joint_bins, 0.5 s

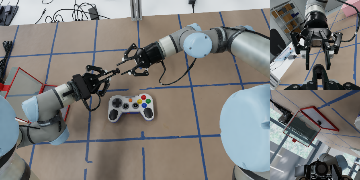R joints 95 -55 89 -85 -19 17, 559 65 189, -28 93 -25, -78 -37 -51, 37. L joints -78 -121 -135 39 26 64, 539 103 191, 54 -80 -25, -78 -37 -50, 11. Camera 171 -12 823, 42 4 -91, -3 -100 -6

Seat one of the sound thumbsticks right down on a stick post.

129 128 129 123 129 131 106 128 128 128 128 128 128 0
